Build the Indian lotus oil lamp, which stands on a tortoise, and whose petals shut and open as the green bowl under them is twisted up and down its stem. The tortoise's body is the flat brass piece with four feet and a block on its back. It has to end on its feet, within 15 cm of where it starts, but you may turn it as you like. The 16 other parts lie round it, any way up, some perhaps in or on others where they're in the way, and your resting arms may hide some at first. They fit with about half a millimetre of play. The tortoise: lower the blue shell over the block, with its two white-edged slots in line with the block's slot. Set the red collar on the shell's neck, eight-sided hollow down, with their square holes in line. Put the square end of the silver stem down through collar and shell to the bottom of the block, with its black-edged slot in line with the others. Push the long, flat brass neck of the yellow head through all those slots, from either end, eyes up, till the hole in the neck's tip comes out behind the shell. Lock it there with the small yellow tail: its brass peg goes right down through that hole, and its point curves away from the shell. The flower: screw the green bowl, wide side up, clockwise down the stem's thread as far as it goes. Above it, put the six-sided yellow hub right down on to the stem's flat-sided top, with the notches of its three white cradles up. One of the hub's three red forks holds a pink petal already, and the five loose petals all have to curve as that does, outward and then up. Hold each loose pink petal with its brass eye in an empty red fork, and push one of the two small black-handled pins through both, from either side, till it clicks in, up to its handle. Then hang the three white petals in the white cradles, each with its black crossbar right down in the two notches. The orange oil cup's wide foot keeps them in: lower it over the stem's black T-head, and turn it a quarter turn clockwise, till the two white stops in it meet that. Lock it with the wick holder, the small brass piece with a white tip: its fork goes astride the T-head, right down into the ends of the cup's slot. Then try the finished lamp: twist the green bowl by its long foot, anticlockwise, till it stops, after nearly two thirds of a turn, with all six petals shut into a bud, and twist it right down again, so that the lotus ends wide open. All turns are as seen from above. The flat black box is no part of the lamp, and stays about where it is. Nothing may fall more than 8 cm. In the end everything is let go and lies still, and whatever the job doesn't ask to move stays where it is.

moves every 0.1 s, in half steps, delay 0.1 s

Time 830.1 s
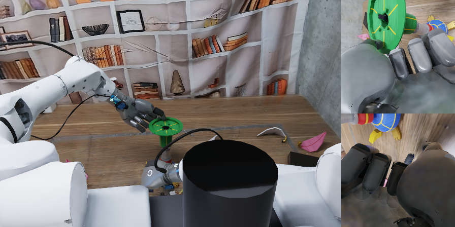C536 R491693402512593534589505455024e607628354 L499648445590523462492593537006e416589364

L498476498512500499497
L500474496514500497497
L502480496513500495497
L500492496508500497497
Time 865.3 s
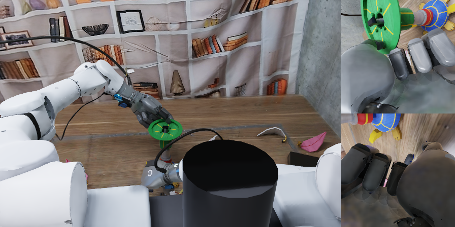C536 R491693402512593534589505455025e607627354 L504650443566535433518579559004e427591371

L494508503500486500499
L494508501500486502499
L500500500500500500499
L500500500500500500499
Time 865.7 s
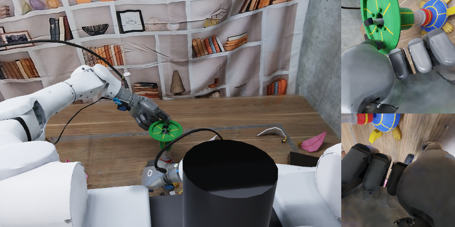C536 R491693402512593534589505455025e607627354 L503651444572534439512580559004e423592368

hold
hold
hold
hold
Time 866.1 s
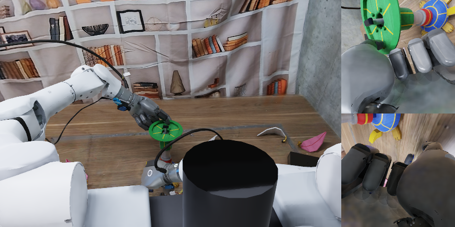C536 R491693402512593534589505455025e607627354 L503651444572534439512579559004e422592368

L498502500500496500499
L496502500500494500499
L496504498502492500499
L496504498502492500499
L494506497500490500499
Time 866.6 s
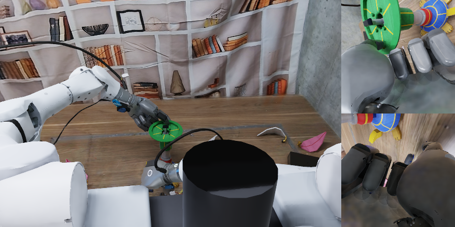C536 R491693402512593534589505455025e607627354 L502651444574535443510579560004e420593366

L494506497500488500499
L494510497500486500499
L494512497500486500499
L496514498500488500499
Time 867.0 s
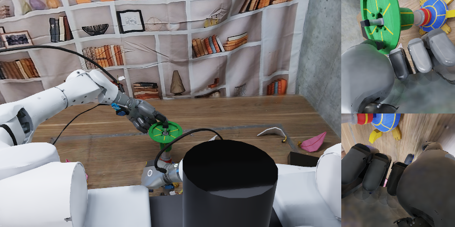C536 R491693402512593534589505455025e607627354 L501652444579535450505579561004e416594362

L496516498500490502499
L496518498500490502499
L494514497500490500499
L494514497500490500499
